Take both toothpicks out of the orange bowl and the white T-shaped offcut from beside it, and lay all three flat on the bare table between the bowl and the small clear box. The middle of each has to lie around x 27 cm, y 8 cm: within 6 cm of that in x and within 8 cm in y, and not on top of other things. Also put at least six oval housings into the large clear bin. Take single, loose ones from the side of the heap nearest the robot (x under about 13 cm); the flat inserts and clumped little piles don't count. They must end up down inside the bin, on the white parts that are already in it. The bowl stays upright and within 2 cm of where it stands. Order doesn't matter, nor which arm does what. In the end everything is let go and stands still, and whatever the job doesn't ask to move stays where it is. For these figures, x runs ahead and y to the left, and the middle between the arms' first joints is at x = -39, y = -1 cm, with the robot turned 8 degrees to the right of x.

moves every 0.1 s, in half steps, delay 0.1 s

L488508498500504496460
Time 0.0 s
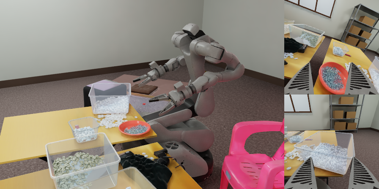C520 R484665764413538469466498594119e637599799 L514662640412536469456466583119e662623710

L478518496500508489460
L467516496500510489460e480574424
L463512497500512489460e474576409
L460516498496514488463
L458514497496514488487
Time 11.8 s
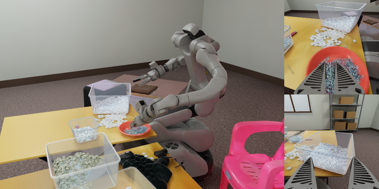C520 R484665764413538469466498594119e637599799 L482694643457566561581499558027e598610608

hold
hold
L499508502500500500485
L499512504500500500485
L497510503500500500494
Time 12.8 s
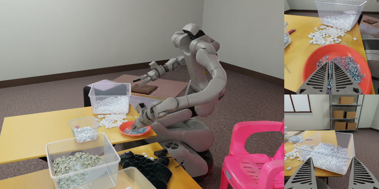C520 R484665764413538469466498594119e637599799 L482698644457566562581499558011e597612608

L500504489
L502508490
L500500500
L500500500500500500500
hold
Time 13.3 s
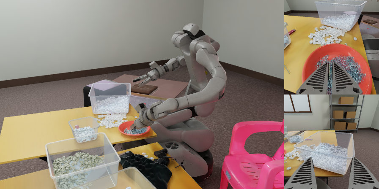C520 R484665764413538469466498594119e637599799 L481698644456565562581499558011e596611608

hold
L503504499
L503506499
L503504499
L503504499
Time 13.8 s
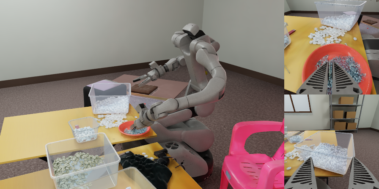C520 R484665764413538469466498594119e637599799 L482698644456565562582499558011e596611608

L503504499
L503504499
L503504499
L503504499
L503504499
L503504499
L503504499500500500489
L503504499500500500489
L503504499
hold
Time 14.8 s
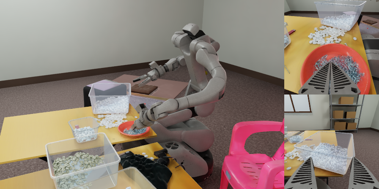C520 R484665764413538469466498594119e637599799 L482698644456565562582499558000e597611608

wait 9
L493478497499490497500
L485452494499482497500
L482452491499482497500
L479468488499484497500
L486482492500490500500
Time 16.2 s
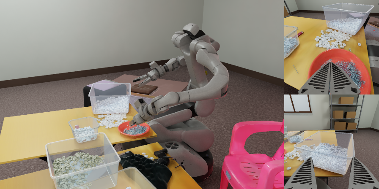C520 R484665764413538469466498594119e637599799 L478691642450566557575499566000e600606607

L496492499e507506503
Le506510502
L504504506
L503502503
hold
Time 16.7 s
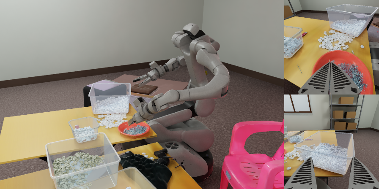C520 R484665764413538469466498594119e637599799 L477689641448566555573500569000e601606607

hold
L482482496500494500500
L464466488500488500500
L421468472500474500500
L383478458500462500500
L376506462501458503500e445564516
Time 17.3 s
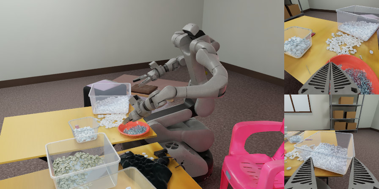C520 R484665764413538469466498594119e637599799 L466686637442567547563499578000e598608608

L380528461501458503500e441574525
L423558482504474501500
L457570495502492501500
L480556497
L487532500
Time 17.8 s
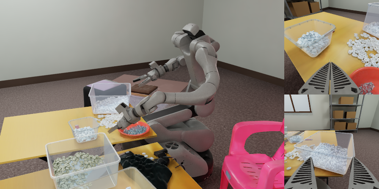C520 R484665764413538469466498594119e637599799 L447698630433567533543499590000e587621612

L494514500
L498504499
hold
hold
R488482491500484500460 L498498499499500502540
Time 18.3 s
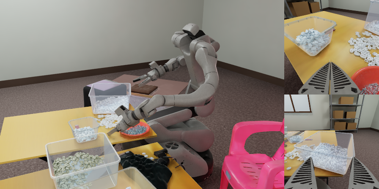C520 R484665764413538469466498594119e636601800 L446701630433566533543499590000e585622613

R477462483500468500460 L498496499499500502540
R471454468499462502460 L499472497500498500527
R472456462499460502460 L499448497500500500505
R472464460499464502465e419590591 L508436495
R475474459499468502489e411574588 L516430491
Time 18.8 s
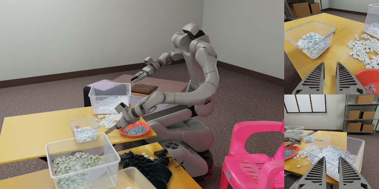C520 R479656759425538446442498581035e626617813 L446694630432566533543499590038e587620612

R482484463500474500500 L520440493
R482488463500474500500 L537456488
R483490459500470500500 L552460481
R484492464501474503500 L554474482
R484494464501474503500 L561488480
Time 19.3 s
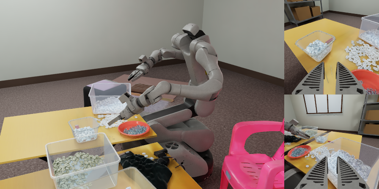C520 R475653750440538430423499564029e605630831 L453679626431565533543500590038e595613609

R485496460500472500500e405518548 L568494479
R486496465500474500500e412512542 L565500482e557484502
R485498460501472503500 L568506483e557488507
R485498454499468502500 L573508483
R486494463499476502500 L559514490
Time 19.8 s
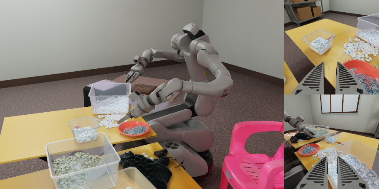C520 R472654741459538417410499544029e583634840 L467674619431565532542500591038e608608609

R484494462501474503500 L561516491
R486496452502466501500 L566502484
R484492468501476503500 L551512496e538510512
R486490469510478502500 L538520501e527518512
R493496457518472498500 L532504495
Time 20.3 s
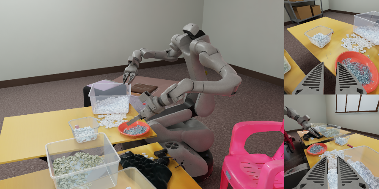C520 R469654732479540411403499522029e559633844 L480674615432566532543500590038e619606611

R490498453522468500500 L523504496
R489496455523466502500 L509508504
R488492457524466505500 L500502504
R484484458522468508500
R483478459521468512500e383476447
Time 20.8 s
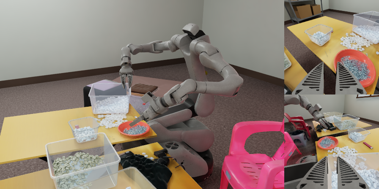C520 R472658721507556417400502493029e528619844 L484675614433566533543499590038e622607612

R478468457522468515500e385532414
R492466441520462514500e380540393
R503462430520458514500e377518385
R511460431520458516500e387492391
R514460439517460517500e406474405
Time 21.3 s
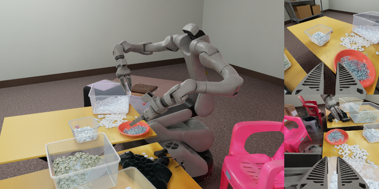C520 R474660713525571434406501466029e506618829 L484674614432566533543499590039e622607612

R516466451515466516500 Le503510503
R522482459516468515500 Le503512503
R526500460519482518500
R527510457521494523500
R529516468517498517500e469466456
